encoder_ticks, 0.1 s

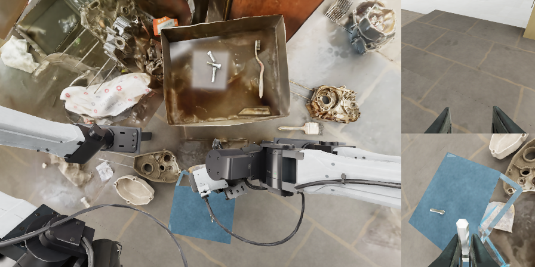R joints 94 80 29 -7 -34 -5, -111 -26 439, -58 42 -70, 81 42 -42, 10. L joints -131 67 51 -14 46 22, -311 139 646, -94 3 -35, 2 100 1, 35. Camera 39 5 933, -1 3 -100, 7 -100 -3
3115,2954,2379,1974,1666,1993,10,558,2813,2629,1888,2576,2303,35

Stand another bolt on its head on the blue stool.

3202,3003,2301,2150,1637,1961,0,558,2813,2629,1888,2576,2303,35
